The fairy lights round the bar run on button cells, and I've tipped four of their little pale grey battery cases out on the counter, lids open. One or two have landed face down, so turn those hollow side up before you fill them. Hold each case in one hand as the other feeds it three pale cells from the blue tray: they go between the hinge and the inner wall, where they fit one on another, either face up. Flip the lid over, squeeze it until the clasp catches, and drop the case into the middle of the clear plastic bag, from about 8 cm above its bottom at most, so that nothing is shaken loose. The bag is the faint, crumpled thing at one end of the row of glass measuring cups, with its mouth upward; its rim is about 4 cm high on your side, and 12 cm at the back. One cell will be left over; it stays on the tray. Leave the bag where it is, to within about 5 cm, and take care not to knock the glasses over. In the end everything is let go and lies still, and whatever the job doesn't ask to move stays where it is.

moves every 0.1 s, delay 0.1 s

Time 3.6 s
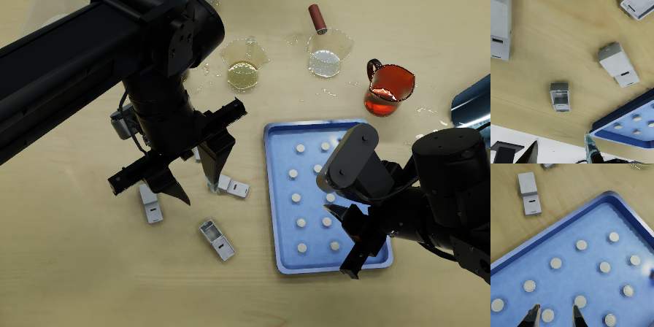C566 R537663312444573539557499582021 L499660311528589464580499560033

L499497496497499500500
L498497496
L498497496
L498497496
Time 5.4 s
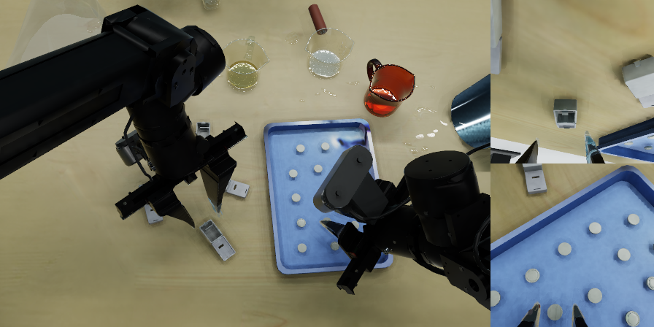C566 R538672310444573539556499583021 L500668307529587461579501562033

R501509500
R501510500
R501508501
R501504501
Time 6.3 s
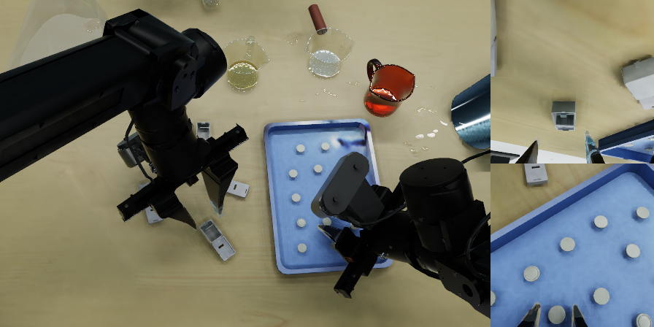C566 R537674310444573539556499583021 L500669307530588462579500562033

R502502500
R502502500
R501502500
R501502500
R501502500
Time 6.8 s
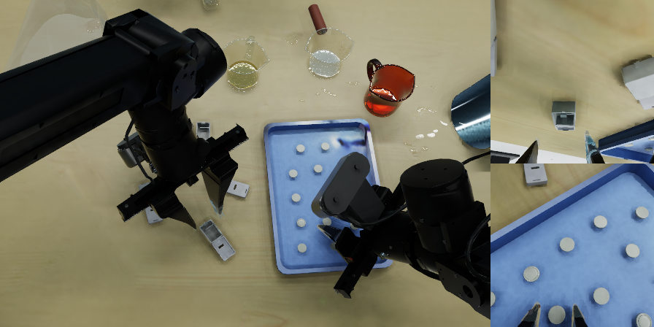C566 R537674310443573539557500582021 L500669307530588462579500562033

L500509501
L499517502
L499520502
L500520501
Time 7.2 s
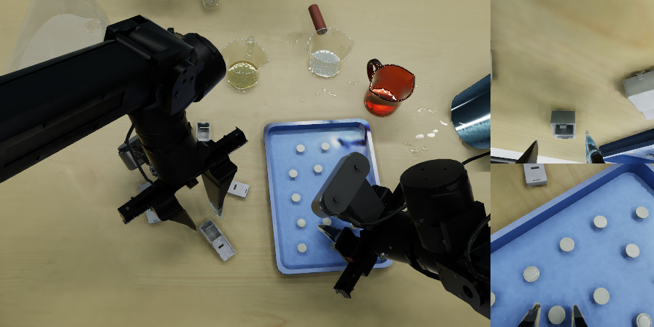C566 R537674310443572539557500582021 L500672307530588462578500562033

L501513501
L500507501
R501502500500500500487 L500503500499500500476
R501502500499500500487 L499503499499500500476
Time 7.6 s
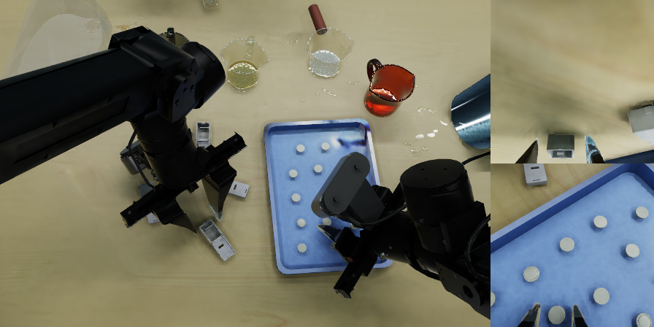C566 R537674310443572540557499582015 L500675307530588463578500562022

R501502499499500499492 L500503499499500500487
R501502499 L500503499499501500493
R501502499 L500502499500501501493
R501502499 L499502500500500501493
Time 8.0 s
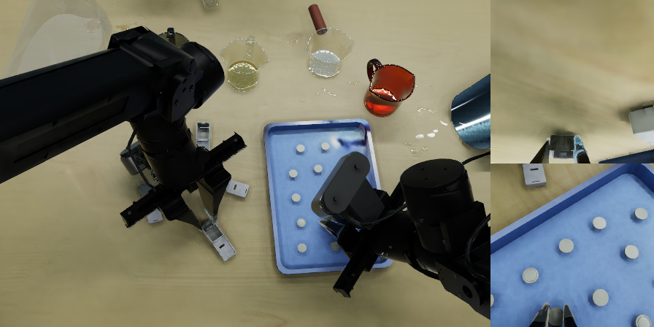C566 R537674310443572539557500582009 L500675307531587462578500562017

R499489498 L499491501
R497476498 L500479501
R486468498 L502474501500497500490
R477466498 L503475501500493500490
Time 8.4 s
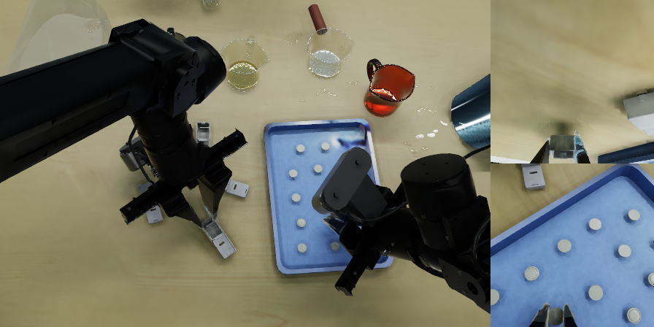C566 R536668310446574540557498582009 L500671308530588462578500563017

R478473497 L504481501500492500490
R473480497 L505488501500489499490
R466486496 L506493502500487499490
R465488498 L506494502500487498490
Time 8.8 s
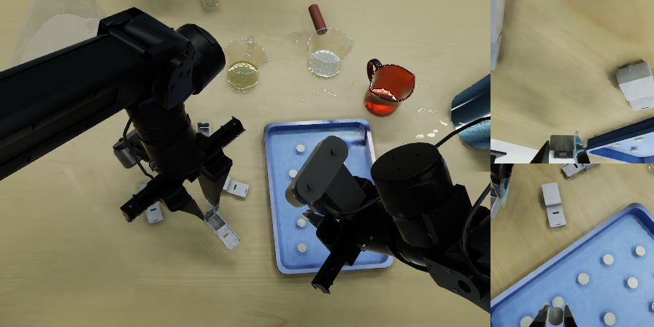C566 R527662308446575538556498583009 L501668308533588466570501572017

R469490500501501503500 L506495502500489498490
R471491501502501504500 L506496502500490498490
R474492500502500504500 L505496502500492498490
R477491501502500504500 L505496501500493498490
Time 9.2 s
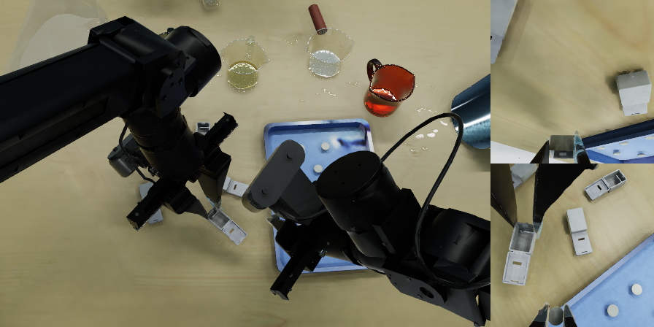C566 R518662306447575539557498582009 L502668309536588470561502579017

R480491502501500504500 L504495500500494498490
R485491502501500504500 L504495500500496498490
R487492501501500503500 L504494500
R487492501501500503500 L503494500
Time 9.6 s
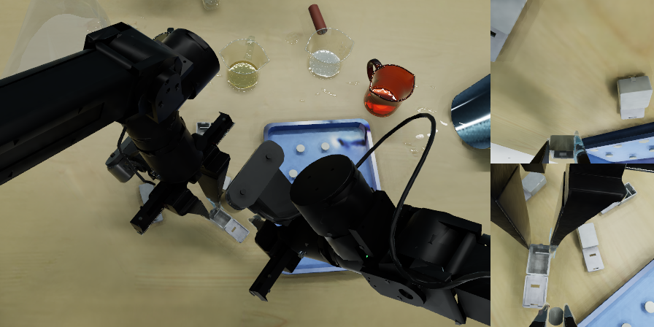C566 R514662306447575539557498582009 L502668309537588472557502582017

R487493501501499503500 L503494500
R487493501501499504500 L503494500
R486493500501499504500 L503496500
R487492501502500504500 L502497500
